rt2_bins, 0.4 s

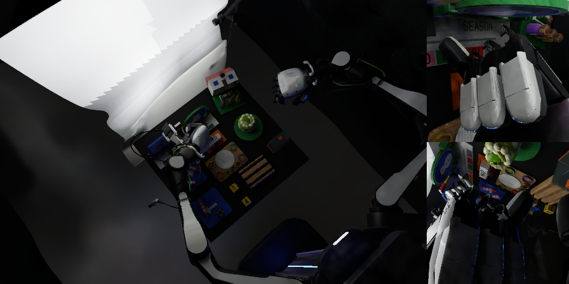R 407 -290 161, -43 44 -79, -71 -70 0, 24, tips 40 96 67, 43 47 72, 23 74 5, 38 72 -9, 49 71 -26. L 590 54 49, 27 16 -95, -3 -98 -18, 23, tips 34 -97 74, 34 -47 75, 17 -76 7, 31 -76 -4, 42 -79 -24. Camera 215 248 1392, 21 -19 -96, -68 -74 0

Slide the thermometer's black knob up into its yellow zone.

0 128 128 128 128 128 128 178 128 128 128 128 128 128 128 128 128 128 128 128 128 128 128 136 127 124 128 128 128 179 128 128 128 128 128 128 128 128 128 128 128 128 128 128 128
